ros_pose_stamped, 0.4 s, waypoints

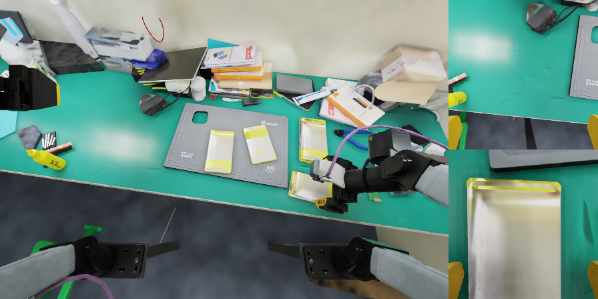R 195 -282 36, 16 40 -90, 96 -26 5, 93. L 275 346 313, 49 -3 -87, -2 -100 2, 92. Camera 58 1 552, 43 0 -90, 1 -100 0
right_pose: {position: {x: 0.1952, y: -0.2824, z: 0.0356}, orientation: {x: -0.770, y: -0.599, z: -0.189, w: 0.112}}
right_gripper: {position: 0.0925}
left_pose: {position: {x: 0.2746, y: 0.3463, z: 0.3131}, orientation: {x: 0.967, y: -0.008, z: 0.255, w: 0.014}}
left_gripper: {position: 0.0915}

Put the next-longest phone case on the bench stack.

right_pose: {position: {x: 0.1828, y: -0.2800, z: 0.0139}, orientation: {x: -0.779, y: -0.588, z: -0.146, w: 0.160}}
right_gripper: {position: 0.0930}
left_pose: {position: {x: 0.2751, y: 0.3464, z: 0.3126}, orientation: {x: 0.967, y: -0.007, z: 0.255, w: 0.014}}
left_gripper: {position: 0.0930}
